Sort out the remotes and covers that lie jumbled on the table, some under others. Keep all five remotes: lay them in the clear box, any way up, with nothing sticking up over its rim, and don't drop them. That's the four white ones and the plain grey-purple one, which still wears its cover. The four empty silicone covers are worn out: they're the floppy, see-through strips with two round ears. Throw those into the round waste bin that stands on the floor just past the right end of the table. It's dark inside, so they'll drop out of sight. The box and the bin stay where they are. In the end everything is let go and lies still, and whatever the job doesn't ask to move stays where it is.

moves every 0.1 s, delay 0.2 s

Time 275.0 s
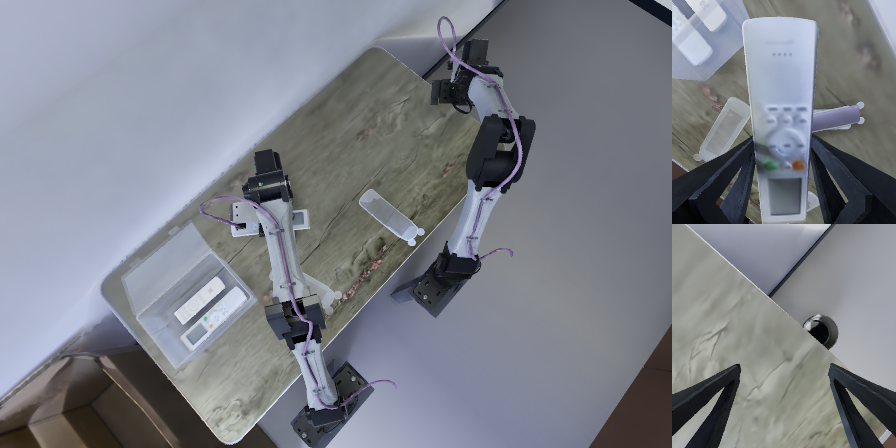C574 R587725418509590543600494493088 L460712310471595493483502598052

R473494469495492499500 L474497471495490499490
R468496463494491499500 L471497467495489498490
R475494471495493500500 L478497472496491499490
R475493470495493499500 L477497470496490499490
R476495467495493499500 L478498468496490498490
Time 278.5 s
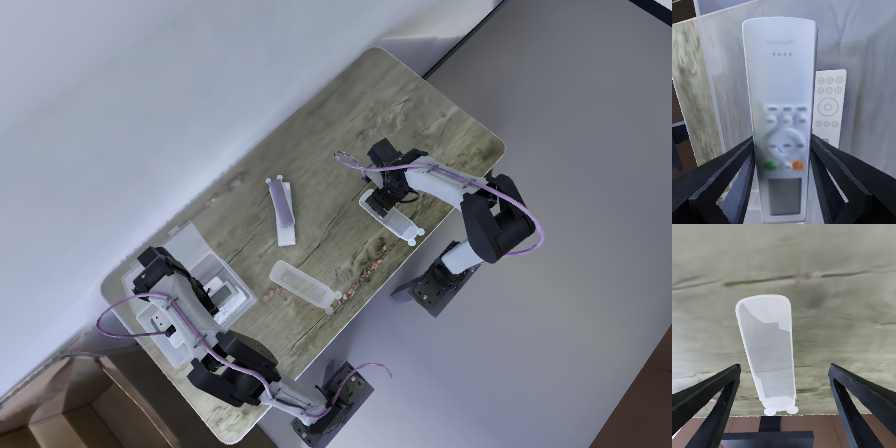C574 R539736337502600508573494568088 L420725255494592462431524568052

R512502474495496496500 L506529495495498493490
R512501477495497496500 L506525494496498493490
R512501480495498496500 L507524493496498493490
R511500484496499497500 L507524493496498493490
R511500485496499497500 L507525493496498493490
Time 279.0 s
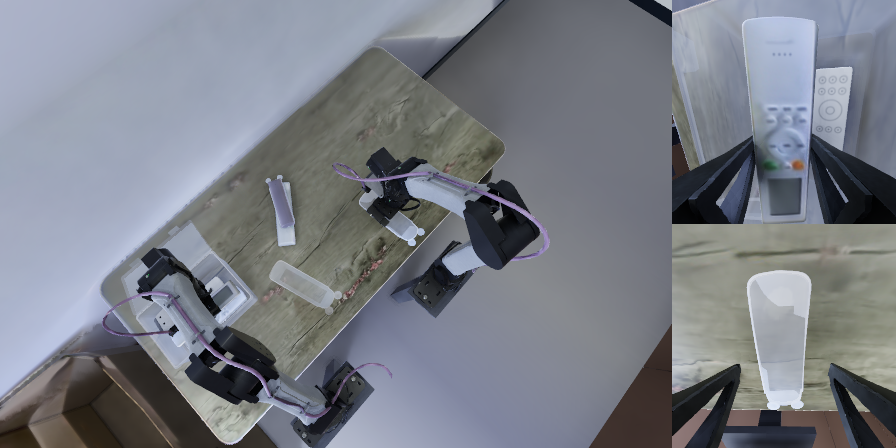C574 R539737332503600506570494571088 L419729255495592462431524568052

R511500485496499497500 L508526493496498493490
R511500485496500497500 L508524493495498493490
R510500487496500497500 L508521493495498493490
R506500491497500498500 L507519493496498493490
R503500495 L507518493496498493490
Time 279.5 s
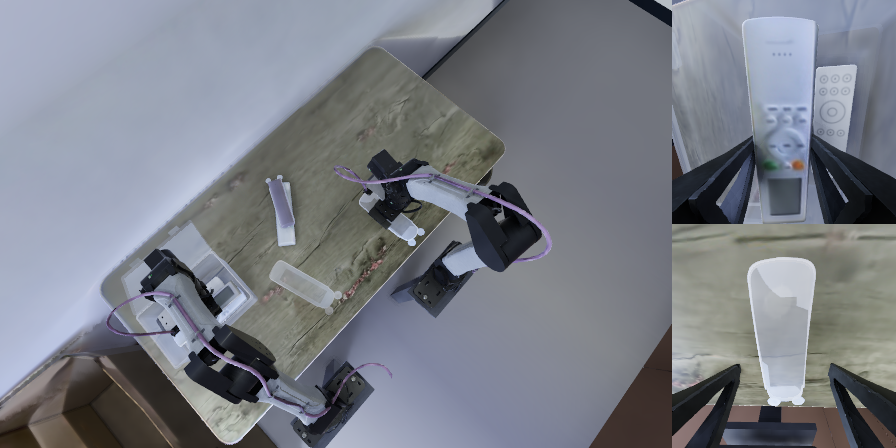C574 R541737330504600504569494572088 L419732255495592462431524568052

R501500498 L508517493496498493490
L507515494496499494490
L507508495498499495490
L505502497499499497490
L504498498
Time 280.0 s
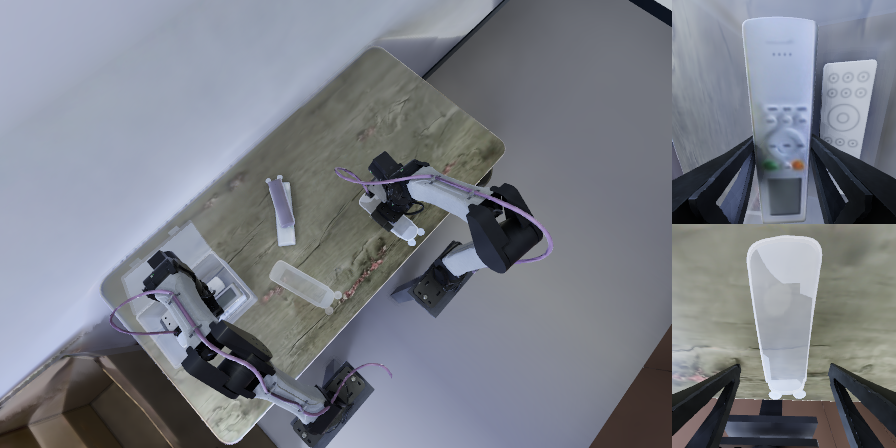C574 R542737328506600502569495572088 L420736255498591459431529567052

L503498498
L502498499
hold
hold
hold
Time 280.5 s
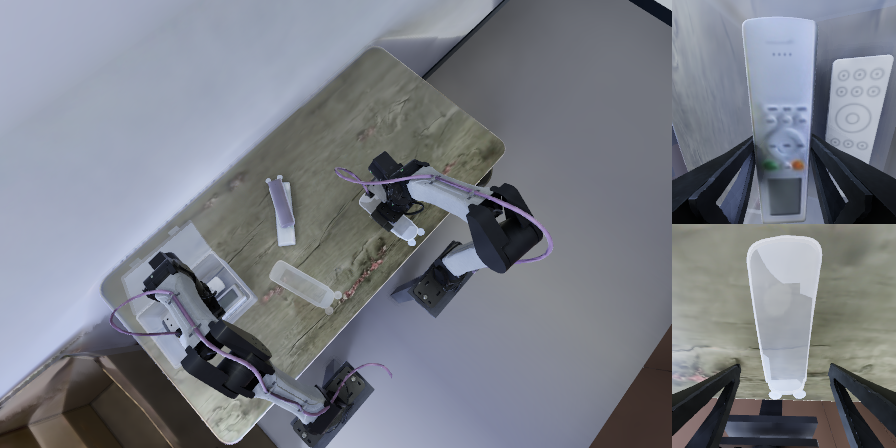C574 R542737328506600502569495572088 L421737254501591458431531566052

hold
L499499500500500500514
L499499500500500500511
L499499501500500500508
L498500501
L498500502
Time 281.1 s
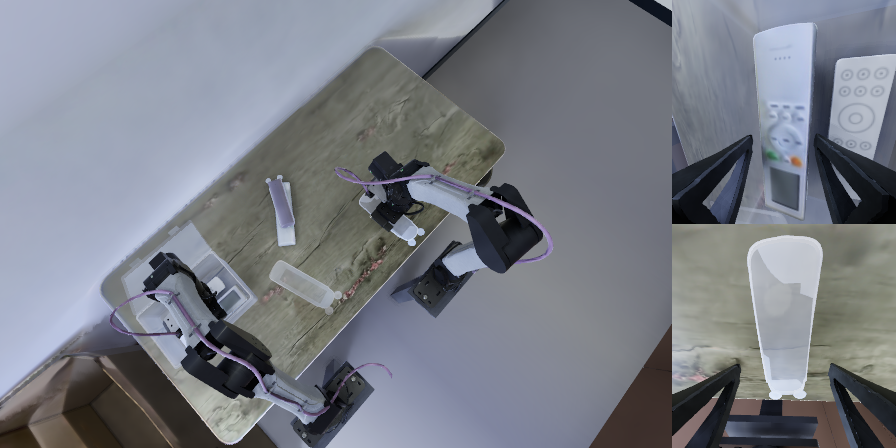C574 R542737328506600502569495572088 L422736253502591458432532566063

L498500502
L498500502
L498500502
L498486502
L498472502
L499453501501500502500
L502440498
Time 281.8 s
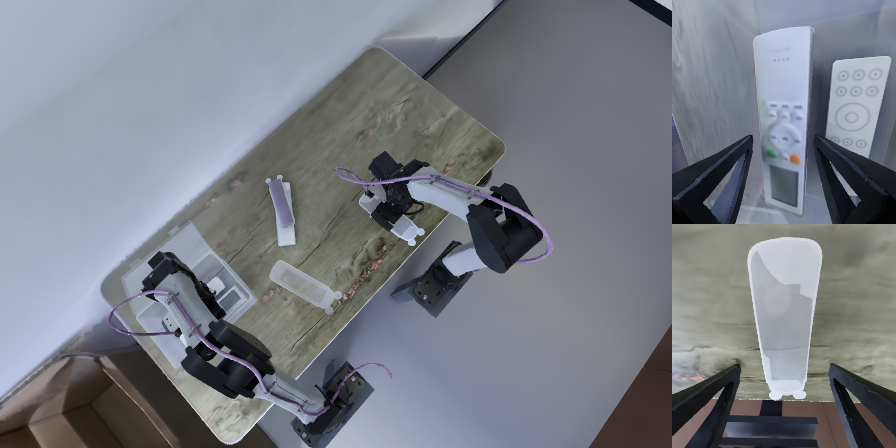C574 R542737328505600502569495572088 L421735254501591458431531566063

L506438495501500503500
L507437494503500505500
L509455492502500504500
L507472493
L506487495
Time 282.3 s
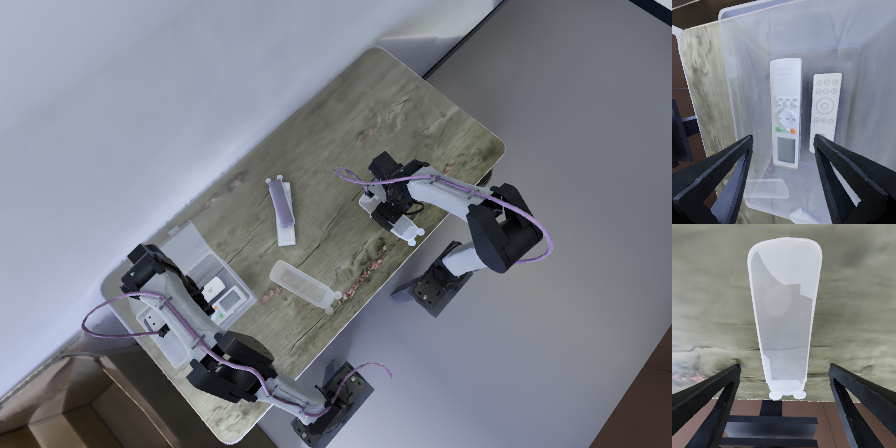C574 R542737328505600502569495572088 L419717255497592462430525567063

L504494496
L503494497
L503494497
L503494497
L503495497
L503495497
L503495497
L503497497
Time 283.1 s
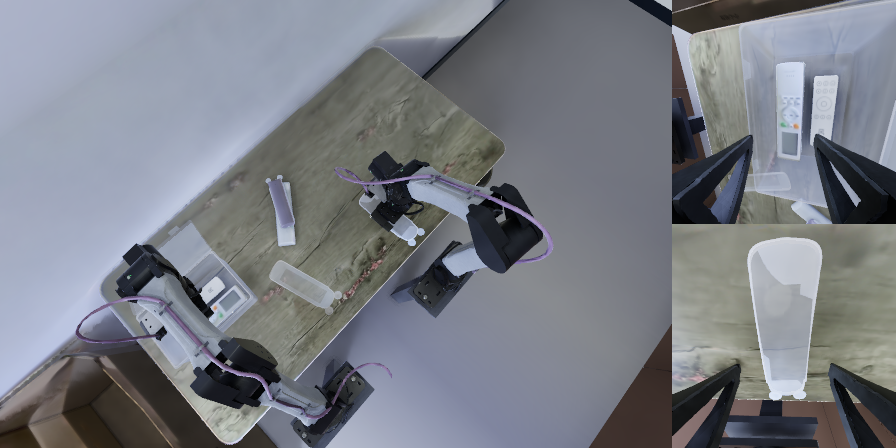C574 R542737328505600502569495572088 L420713255496593463429524567063

L503499497
L503501497
L503501498
L503502498
L503501498
L503501497
L503501497
L503501498
L502500499
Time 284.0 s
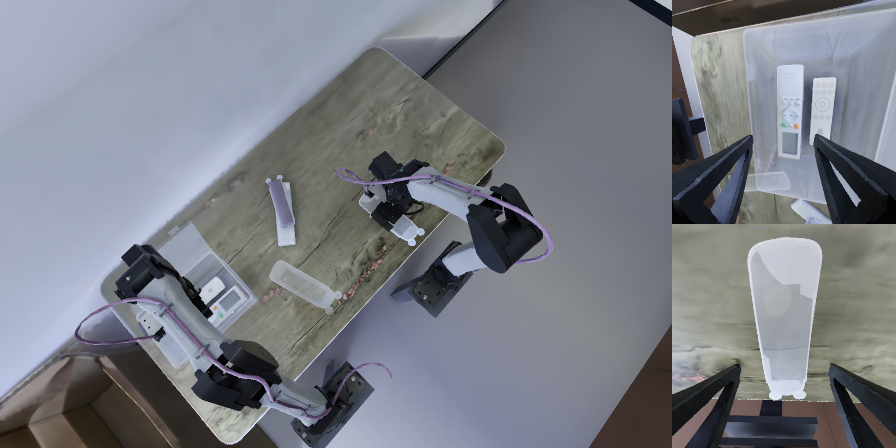C574 R542737328505600502569495572088 L420711254495593463429523567063

L502500499
L502500498
L502500498
L502500498
L502500499
R500505500503499503500 L502500499
R500511501506499507500 L502500498
R500516500506499506500 L502500498
R498515501504499504500 L502500498
R496513505503499503500 L502500498
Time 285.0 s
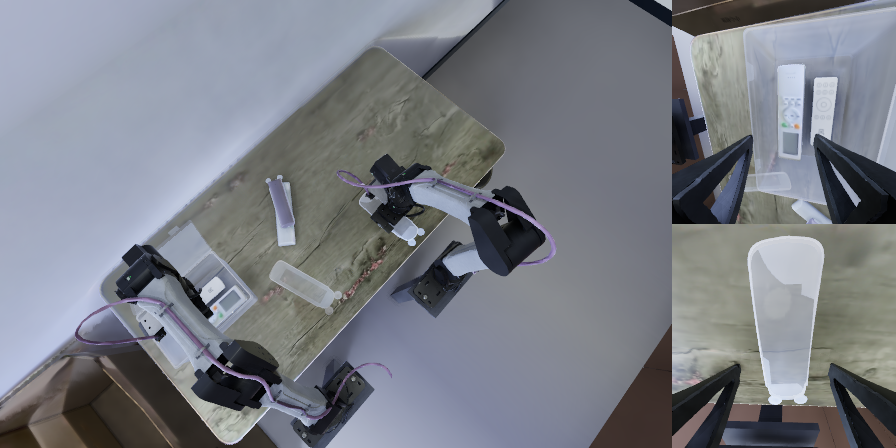C574 R542739327503600504569495572088 L420712254495593463429523567063

R496513504 L502500499
R499513500 L502500499
R501514499 L502500498
R501513498 L502500498
R502514498 L502500498
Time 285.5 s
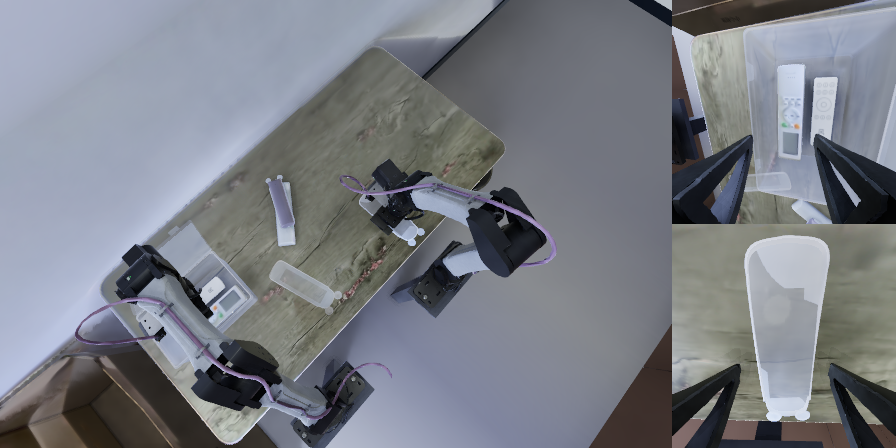C574 R542742328499600508569495572088 L420712254495593463429523567063

R502512497 L502500499
R502509498 L502500498
R502507498 L502500498
R502506497 L502500498
R503507496 L502500499
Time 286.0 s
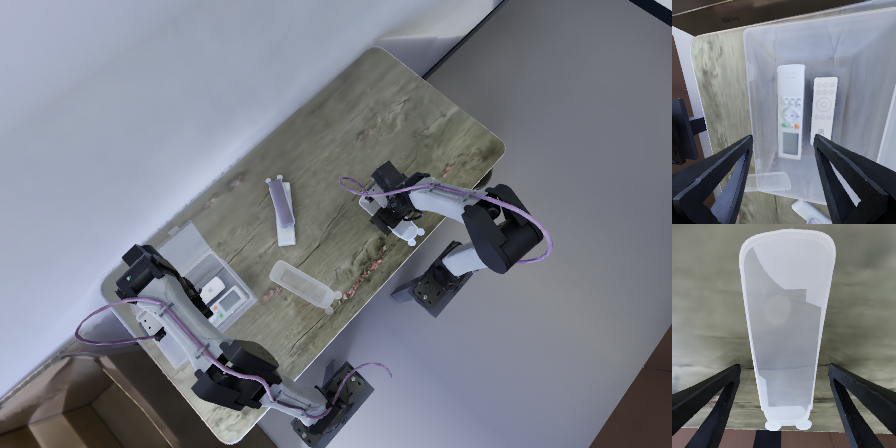C574 R541744328499600509569494572088 L420712254495593463429523567063

R503507496 L502500499
R503506496 L502500498
R502503498 L502500498
R502502498 L502500498
R502502499 L502500499
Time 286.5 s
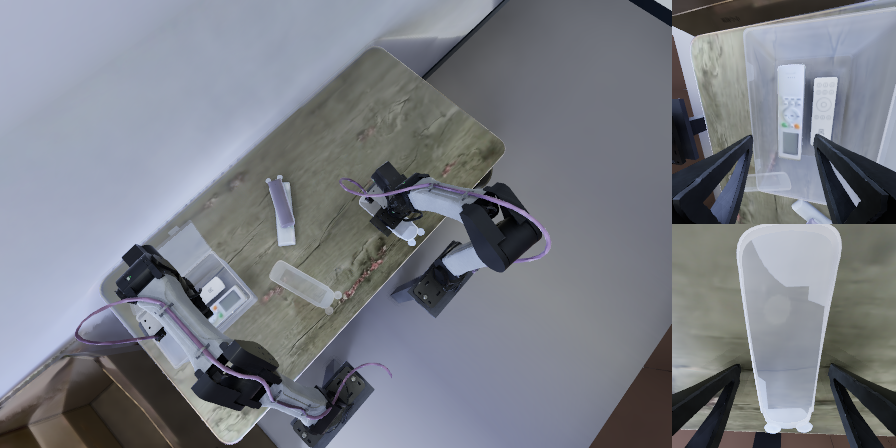C574 R542745328499600508568495573088 L420712254495593463429523567063

R502502499 L502500499
R501502499 L502500499
R501502499 L502500498
R501502499 L502500498
R501502499 L502500498
R501502499 L502500498
R501502499 L502500498
R501502499 L502500499
R501502499 L502499499
R501502499 L502499499
R501502499 L501499498
R501502499 L501499498
R501502499 L502499499
R501502499 L502499499
R501502499 L502499499
R501502499 L501499498
R501501499499501499495 L502499498
R501500499499501499495 L502499499
R501500498499501500494 L502499499
R501498499 L502499499
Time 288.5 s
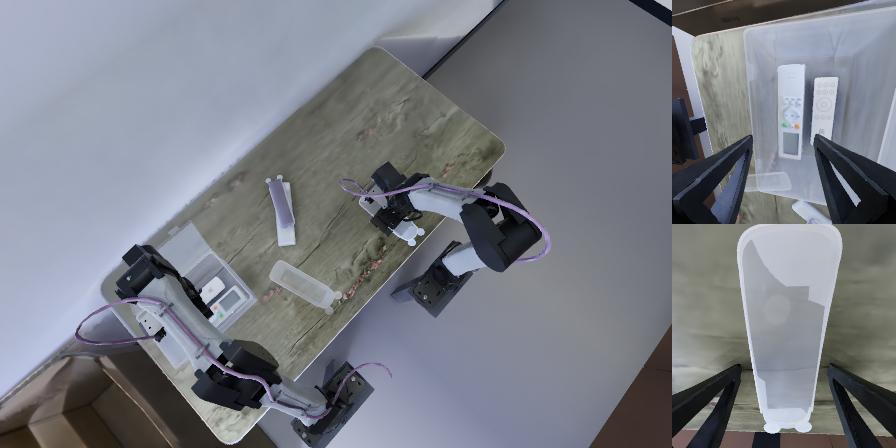C574 R542745328499600508568494573085 L420712254495593462429523567063

R501498499499501500494 L501499498
R501498499499501500494 L502499498
R500498499499500500494 L502499498
R500498499499500500494 L502499499
R500498499499500500494 L502499499
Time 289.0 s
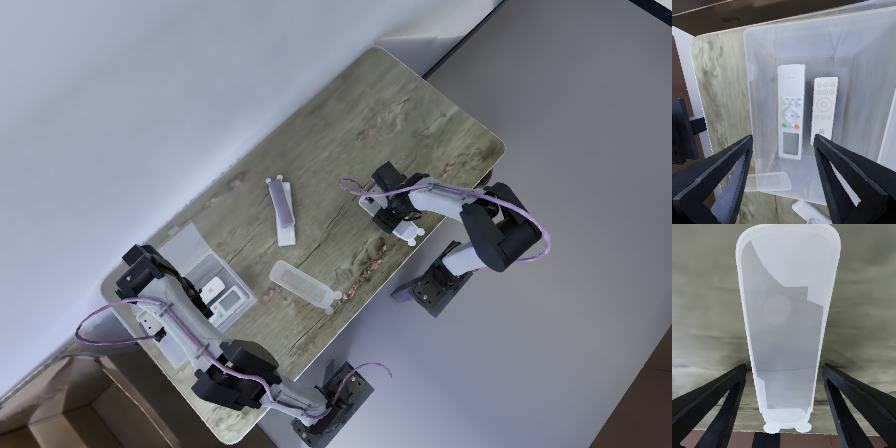C574 R542745328499600508568495573075 L420712254495593462429523567063

R500498499499500500494 L502499498
R500498499499500500494 L502500498
R500498499499500500494 L502500498
R499498500500500500494 L502500498
R499499501500501500494 L502500498
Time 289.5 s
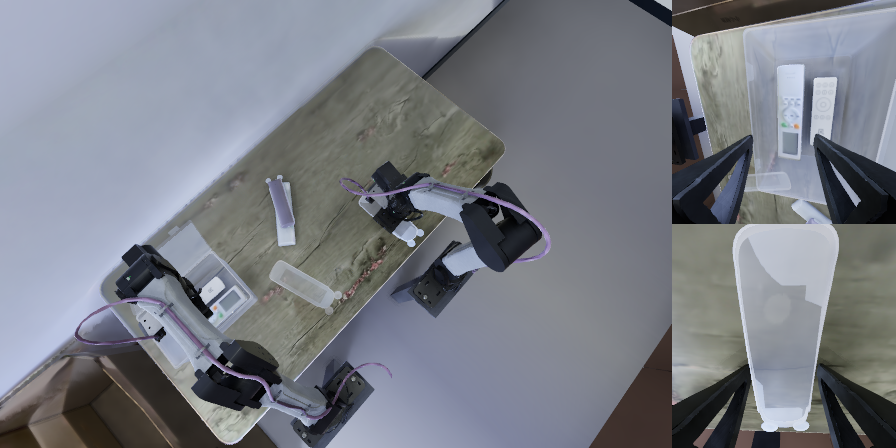C574 R542745328499600508568495573065 L420712254495593463429523567063

R499499501501501500495 L502500498
R499499502 L502500498
R499499502 L502500498
R499499502 L502500498
R499499502 L503500498
R500499503 L503500498
R500493503 L502500498
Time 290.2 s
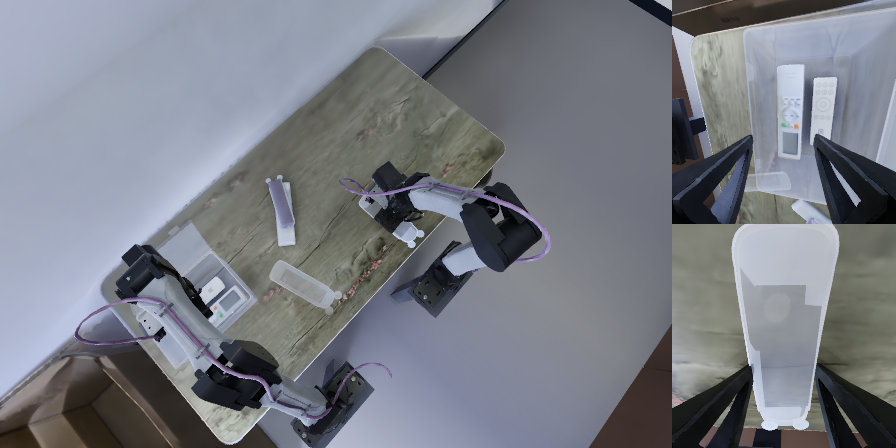C574 R542745327500600506568496573061 L420712254495593463429523567063

R500487503 L502500498
R499473502501500500495 L502500498
R499462501501499500507 L503500498
R501456499 L502500498
R504455496 L502500498
